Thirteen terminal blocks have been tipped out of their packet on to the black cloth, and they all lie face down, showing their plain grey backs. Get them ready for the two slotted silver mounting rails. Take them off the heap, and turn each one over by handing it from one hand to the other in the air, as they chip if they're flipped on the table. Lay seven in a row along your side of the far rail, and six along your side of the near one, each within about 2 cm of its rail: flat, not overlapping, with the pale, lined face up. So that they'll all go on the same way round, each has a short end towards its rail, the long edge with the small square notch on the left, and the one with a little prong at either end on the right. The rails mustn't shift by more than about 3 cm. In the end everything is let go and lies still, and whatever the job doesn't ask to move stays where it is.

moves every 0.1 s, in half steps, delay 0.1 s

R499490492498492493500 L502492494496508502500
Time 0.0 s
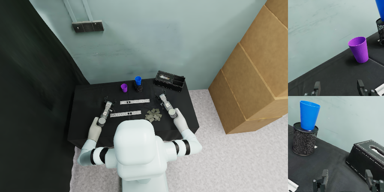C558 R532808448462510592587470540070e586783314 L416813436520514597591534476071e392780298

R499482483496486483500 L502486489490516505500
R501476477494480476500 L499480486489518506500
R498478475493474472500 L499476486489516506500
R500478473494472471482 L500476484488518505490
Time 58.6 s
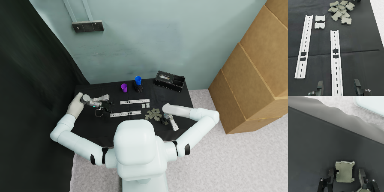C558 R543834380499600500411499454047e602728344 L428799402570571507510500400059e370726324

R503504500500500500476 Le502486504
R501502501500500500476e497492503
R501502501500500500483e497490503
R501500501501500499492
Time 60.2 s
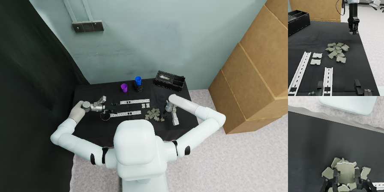C558 R533811381467594487412465467031e607722338 L443791396593536510514491401059e369731321

R465448509488512529490e501484499 L535484488497496473500
R459438517486514533490e499484501 L543484482495496469500
R459438517485514532490 L544484480497496468500
R454440516485514532490 L544484480497498468500
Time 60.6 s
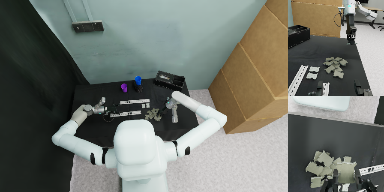C558 R527802382450585482418447477031e607721337 L449787395597521512515488402059e369734320

R454442516485514532490 L543484482495498469500
R451444513485512532490 L543482482495498469500
R451446513485512532490 L543482482497496468500
R472468507491508519490 L527492484497498482500
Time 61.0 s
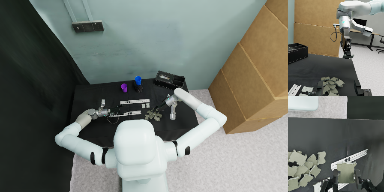C558 R516789385428566479434425493031e607721338 L458782392599495516515482403059e371740321

R472470507491508519490 L529492485497500482500
R457456510488512529490 L533482489498496472500
R469470508490508520490 L528492487496498480500
R468472506488508519490 L528492487496500480500
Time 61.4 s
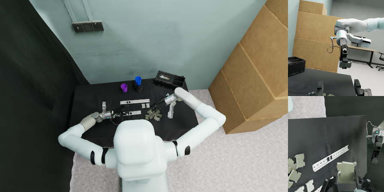C558 R509781387417551480447415503031e606722339 L464779390596480518514479403059e373745322

R452456509486512528490e492500512 L535480491497498473500
R444454509485512532490 L544482486498498469500
R449462506486510528490 L539484486497498470500
R465476504491508519490 L526490491496498480500
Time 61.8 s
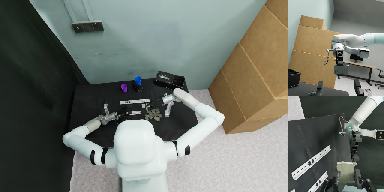C558 R500773389407532483465408515031e605723341 L470776389591463520512475404059e376751323

R470480503493506517490 L521492494498498485500
R469480502490506518490 L521486497499498483500
R472484502491506516490 L521488494498500485500e518532495
R477486501495504512490 L515492498499498489500e514528491
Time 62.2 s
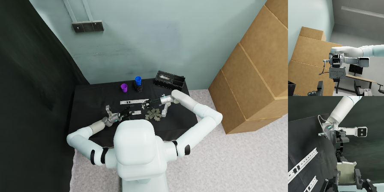C558 R494768390403519486478405523031e604725342 L475773388585453522510473404059e380757324

R482490500495504509490 L511496499498498490500
R482490500495504509490 L511494499498498490500
R483494498496502510490 L511492499499498489500
R483494498495502512490 L513492498499500489500
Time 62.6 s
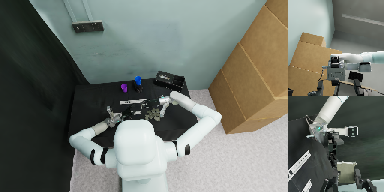C558 R491766390402513488484405526031e603727343 L477772388582448524509471405059e382760323

R484498500495504509490 L514492499499500489500
R487498499496504507490 L510494501499498489500
R491496498498502506490 L506498500500498494500
R496500499
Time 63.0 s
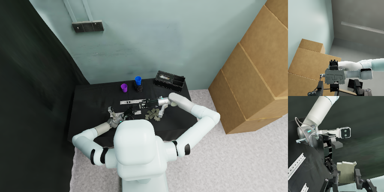C558 R488765390401506491492405529031e602729344 L479770388577441525508470405059e385764323

Le501506493
Le501506493
hold
hold
